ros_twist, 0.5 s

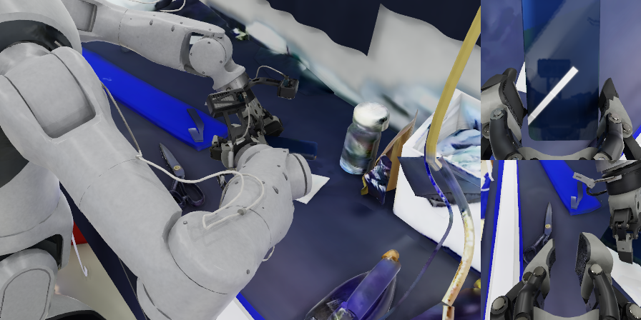R 351 -145 193, 26 91 -31, 96 -27 0, 24. L 501 -128 95, 23 -58 -78, -75 -62 24, 86. Camera -190 -849 865, 50 60 -63, 77 -63 1

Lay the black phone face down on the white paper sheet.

right_twist: {linear: {x: 0.000, y: 0.000, z: 0.000}, angular: {x: 0.00, y: 0.00, z: 0.00}}
right_gripper: {position: 0.024}
left_twist: {linear: {x: 0.027, y: -0.044, z: -0.104}, angular: {x: 0.22, y: -0.37, z: -0.12}}
left_gripper: {position: 0.046}
